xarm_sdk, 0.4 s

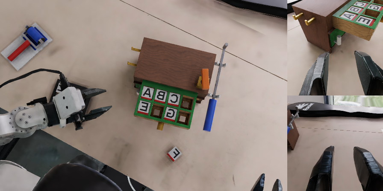R 235 -267 140, 96 17 -20, 17 -99 0, 28. L 216 116 106, 72 -60 -35, -64 -77 0, 33. Camera 146 -27 832, 17 10 -98, 50 -87 0
right.set_servo_cartesian([234.6, -267.1, 140.0, 179.9, -78.3, 10.0])
right.set_gripper_position(287)
left.set_servo_cartesian([216.2, 115.8, 106.3, -179.6, -69.3, -40.2])
left.set_gripper_position(345)

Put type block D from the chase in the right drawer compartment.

right.set_servo_cartesian([234.8, -267.0, 140.2, 179.8, -78.3, 10.1])
right.set_gripper_position(289)
left.set_servo_cartesian([186.8, 152.1, 96.2, -180.7, -70.6, -26.3])
left.set_gripper_position(334)
